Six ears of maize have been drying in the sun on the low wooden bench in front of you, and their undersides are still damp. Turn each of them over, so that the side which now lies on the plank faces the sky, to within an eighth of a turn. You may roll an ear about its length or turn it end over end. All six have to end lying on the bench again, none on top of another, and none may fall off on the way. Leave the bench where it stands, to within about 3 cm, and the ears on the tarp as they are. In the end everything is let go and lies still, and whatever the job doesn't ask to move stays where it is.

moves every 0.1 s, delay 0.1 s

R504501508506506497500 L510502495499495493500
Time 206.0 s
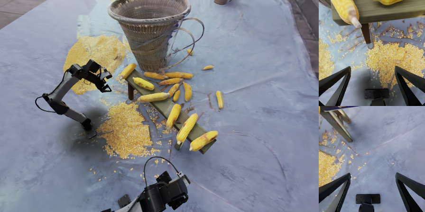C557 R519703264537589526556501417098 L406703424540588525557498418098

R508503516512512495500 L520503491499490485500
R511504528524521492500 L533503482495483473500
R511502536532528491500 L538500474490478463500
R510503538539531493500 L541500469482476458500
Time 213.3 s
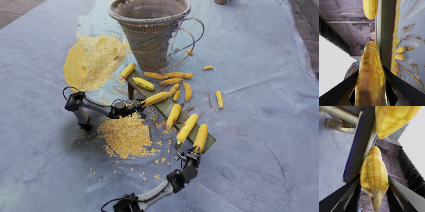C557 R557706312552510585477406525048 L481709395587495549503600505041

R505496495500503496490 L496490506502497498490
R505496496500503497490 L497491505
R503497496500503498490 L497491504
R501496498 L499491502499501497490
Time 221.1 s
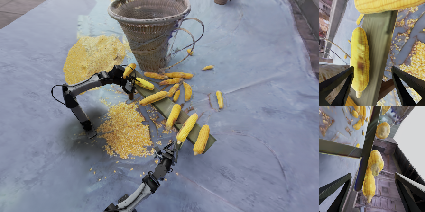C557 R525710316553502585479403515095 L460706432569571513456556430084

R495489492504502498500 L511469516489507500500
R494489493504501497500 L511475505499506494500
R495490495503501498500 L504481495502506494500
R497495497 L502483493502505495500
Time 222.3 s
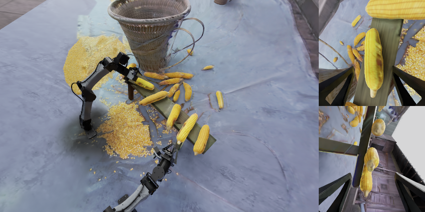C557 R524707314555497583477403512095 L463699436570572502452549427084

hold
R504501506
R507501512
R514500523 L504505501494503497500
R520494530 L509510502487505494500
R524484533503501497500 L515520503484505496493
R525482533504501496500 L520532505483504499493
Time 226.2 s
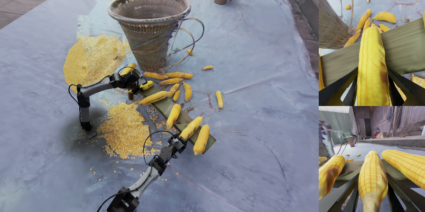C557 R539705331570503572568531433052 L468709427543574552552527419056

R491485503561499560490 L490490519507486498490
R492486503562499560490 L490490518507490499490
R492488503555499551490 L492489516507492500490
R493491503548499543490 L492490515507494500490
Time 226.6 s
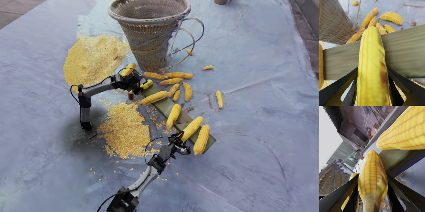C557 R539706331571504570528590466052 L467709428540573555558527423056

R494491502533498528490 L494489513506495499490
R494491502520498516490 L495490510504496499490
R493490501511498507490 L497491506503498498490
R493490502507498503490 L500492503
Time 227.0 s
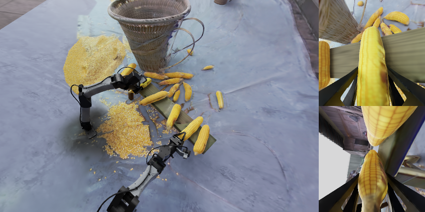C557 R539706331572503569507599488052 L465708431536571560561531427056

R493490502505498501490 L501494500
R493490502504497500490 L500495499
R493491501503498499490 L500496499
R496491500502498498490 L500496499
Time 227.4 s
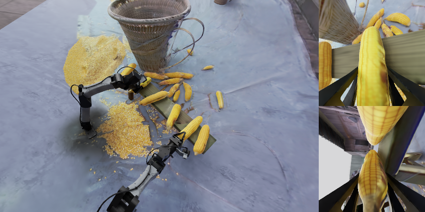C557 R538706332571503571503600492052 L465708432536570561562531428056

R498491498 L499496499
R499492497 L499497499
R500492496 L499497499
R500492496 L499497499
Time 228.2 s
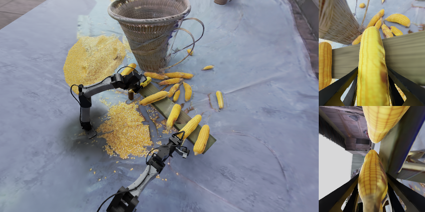C557 R537704332570501572505600494052 L466708432537570561562531428056

L499497498
R500503499 L499497498
R500503500 L499498499
R500503500
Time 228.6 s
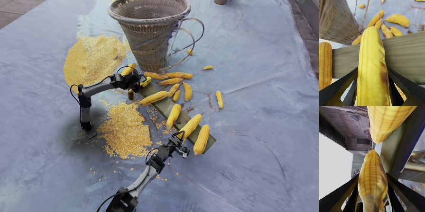C557 R537703332570501572505600494052 L465707432538570561562530428056

R500502500
R500502500 L500502499
R500502500 L500502500
L500502500
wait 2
L500502500
hold
R501506500 L500506500
R501511500 L500510500499500501490
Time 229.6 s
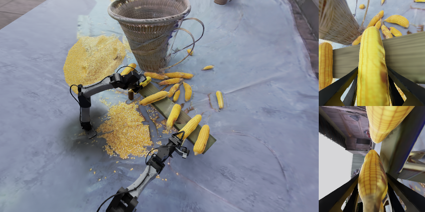C557 R537704332570501572506600494052 L465707432538570561562530427056

R501512501 L500511500
R502514502 L500509500
R502512502 L500504500
R502512503
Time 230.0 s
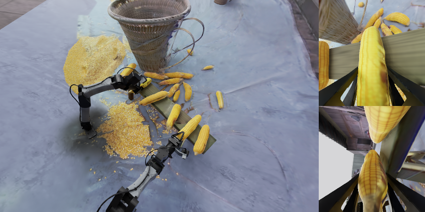C557 R536704332570499572507600495052 L466709432537570560561530427056

R502512503
R503511503
R503511503
R503510503
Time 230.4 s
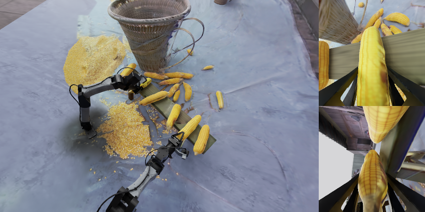C557 R536704332570499572506600495052 L465709432537570560561530427056

R503510503
R502510503
R502507502
R501502501
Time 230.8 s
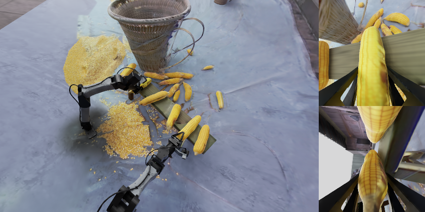C557 R537706332570500572506600494052 L465709432537570560561530427056

R501502501
R501502501
R501502501
R501502501
R500502501
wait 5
R501502500500500500530 L500501500500500501519
R501501500500501500530 L500501500500500501519
R494502494500500501538 L499494496502500502516
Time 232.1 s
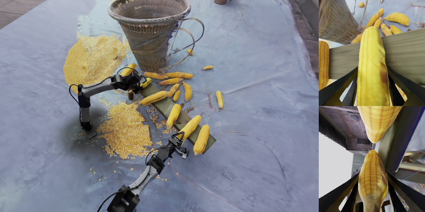C557 R537706332570500572506600495069 L465709432538570560561530427066

R488502487500500501515 L498488492504500504500
R477502475500500500507 L496474485509501506500
R467501465 L496465479513502507500
R462497467490499489500 L490477473523512508505
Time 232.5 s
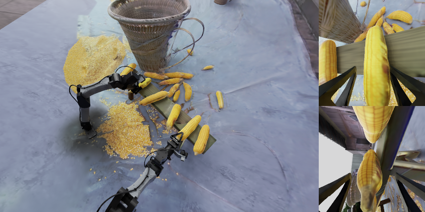C557 R532708327570501572505600494095 L461702428534569564560537429074

R461497473480498478500 L483492473531520509505
R468502482470497468500 L467509473536525515507
R474508489464497462500 L462513474540526518505
R478510496461497459500 L465520477542525520507
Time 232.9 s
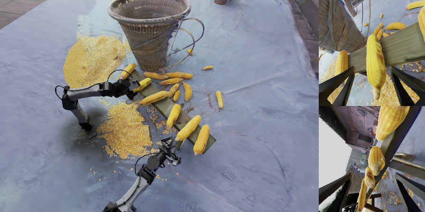C557 R522704321567497574531592475095 L454698421552542574549557434083

R478511499460496457500 L470527478544524523505
R478509501460495455500 L476531479546522524507
R479508502461495454500 L480533479548521523505
R480509504461495453500 L487532480543518522505
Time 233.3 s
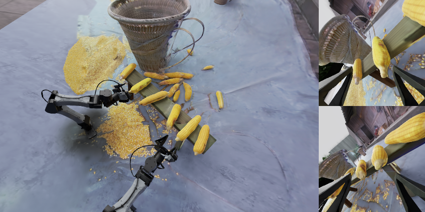C557 R518705322564497577565556449095 L442701416565508576538583459092

R481509504462494453500 L494531480538516522500
R482508505463494452500 L504524484525512519500
R483508506464494451500 L508518489515509515500
R484508508465494451500 L509511493508506510500
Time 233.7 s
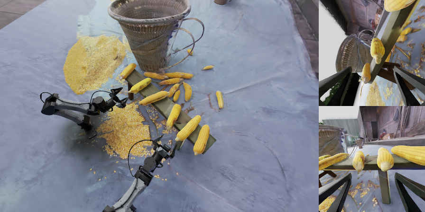C557 R514705324559497581581501441095 L439706412572496569522596482094

R485508510466494450500 L508509495504505506500
R487508512467494450500 L507509495502504505500
R489508515468494449500 L507509496501503504500
R491504517469494448500 L506508497501502503500
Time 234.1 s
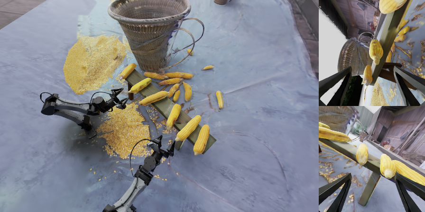C557 R512707327554498584573452452095 L440706412574496567520597485094

R492500519471494447500 L505508498500502503500
R494494520473493446500 L505508498
R495493521474493446500 L503506499
R495494519478493452500 L502505500
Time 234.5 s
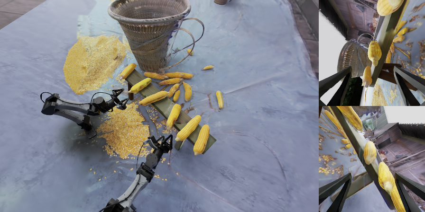C557 R512709333547499588534408481095 L441708411575496566518597485094

R496495516482494458500 L501503500
R496495510489496472500
R497495505494497483500
R498494502498498491500
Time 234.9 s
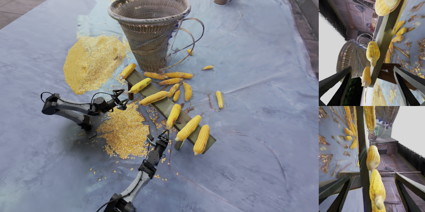C557 R512709336543499591505400497095 L441708411576497565517597485094

R498494502499498496500
R498494502
R498495501
R498498500
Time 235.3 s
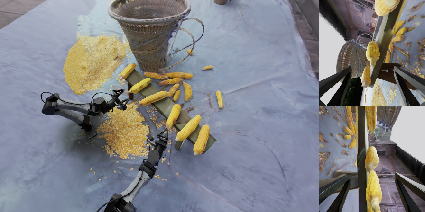C557 R511708337541498591499400498095 L441708411576497565516597485094

hold
hold
R500498499
R500497499
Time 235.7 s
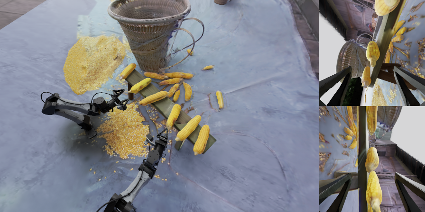C557 R511708337540499592500400499095 L441708411576497565516597485094

R500497499
R500497499
R500497499
R499497500
R499497500
R500497500 L505499505
R501498499 L509499511501502500500
R504498508501501500500 L518497519
R507498517502501500500 L525489522501503497500
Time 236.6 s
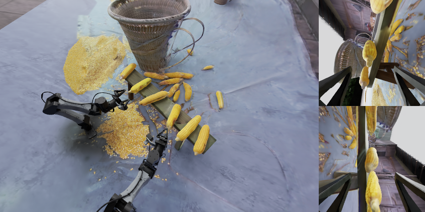C557 R511707337540498592499400498095 L443712414575501566513598484094

R515500531 L532483522501504496500
R519510542 L533479522502504495500
R518513541 L529479519502503494500
R516512535 L525481516502503495500
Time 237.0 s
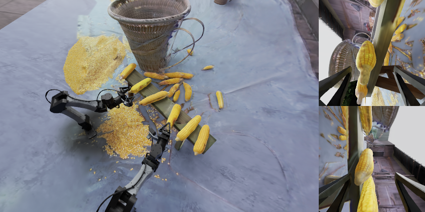C557 R516704348539494592498400495095 L452713422576501565512598484094

R511512525498502501500 L518482511502502495500
R508514518498502502500 L513481509502502495500
R505516511497502502483 L508481505502501495489
R504516508497502502483 L505481504502501495489
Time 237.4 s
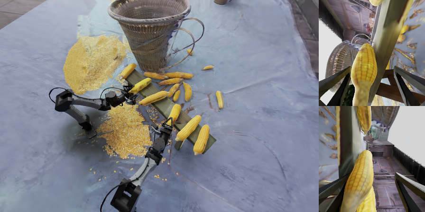C557 R518703354540494592497400494091 L456713424577501564512598483092

R503516506497502502491 L504482503502501496494
R502512505 L504483503502500496500
R502512505 L503483503502500496500
R502512505 L503484503501500496500
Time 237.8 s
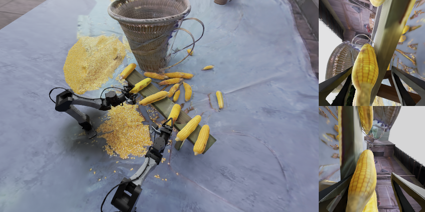C557 R519704354540495591498400495078 L457711424577500564513598484084

R502512504498501501460 L502487503501500497460
R502510502499501501460 L501491502501500498460
R501504501500501500460 L500496501501500499460
R500502500500500500460 L500498500500500499460
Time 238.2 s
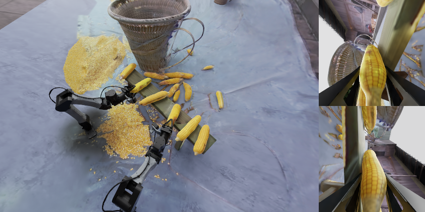C557 R519706355541497591499400497046 L457709425577498564515598484051

R500502500500500500460 L500498500500500499460
R501502500500500500460 L500498500500500499460
R500498500 L500494500
R500494499 L500491500
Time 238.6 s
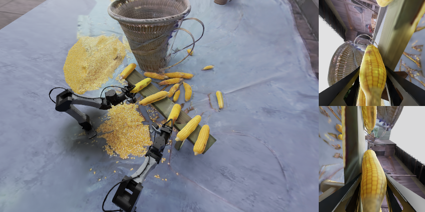C557 R519707355541496591499400497047 L457709425577498564515598484051

R500490499505501512490 L500486500491501491490
R499486500511502523490 L499483499481501482490
R497484499521504539490 L499482499467501469490
R496482499528505551490 L498480498456502460490
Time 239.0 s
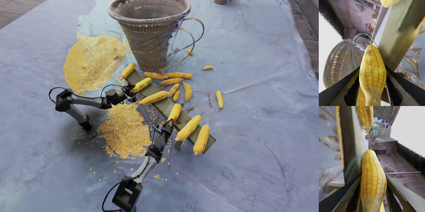C557 R520706356545497589516402489047 L458708426577500564525592471051

R494481499534505559490 L498479497449502453490
R493480500539504562490 L497478496445502449490
R491480500542504562490 L497478495444502447490
R491480500545503562490 L497477494443502446490
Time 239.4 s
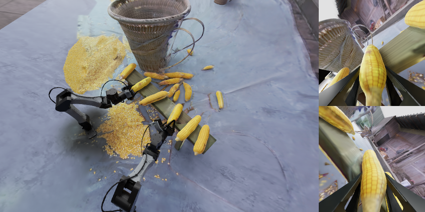C557 R520706356556499583562434458047 L458707427575502566557549434051

R492479500548504561490 L497479493443502446490
R494478500550504560490 L497479492443503445490
R497478499551506559490 L497479492444503445490
R501478498553507558490 L498480492444503445490
